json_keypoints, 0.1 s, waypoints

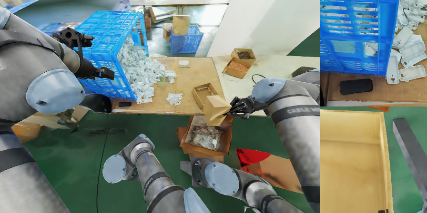R 294 -302 281, -8 60 -80, -99 6 14, 4. L 370 312 437, 50 3 -87, 3 -100 -2, 87. Camera 58 18 758, 48 6 -88, 7 -100 -3
{"right": {"points": [303.1, -373.5, 376.8, 305.5, -302.7, 279.2, 281.6, -301.3, 282.7]}, "left": {"points": [310.3, 308.9, 541.6, 371.3, 258.6, 436.6, 368.3, 365.8, 438.3]}}

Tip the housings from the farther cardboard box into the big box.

{"right": {"points": [410.8, -292.9, 406.9, 408.4, -270.5, 288.6, 388.5, -272.3, 290.3]}}
